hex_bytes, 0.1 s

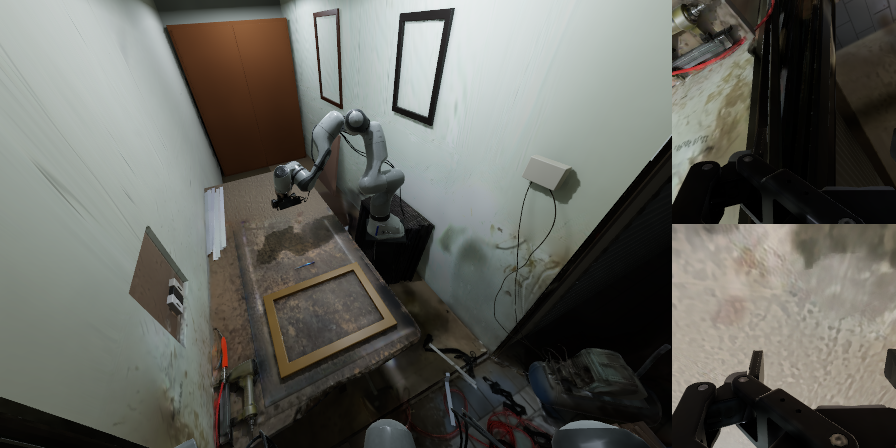R -364 845 1211, -19 90 40, -89 1 -45, 87. L -288 612 -8, -46 89 3, -12 -3 -99, 87. Camera 1001, -4 64 77, 100 6 0

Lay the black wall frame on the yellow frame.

6C372385186E7B28D9001800800800800800800016
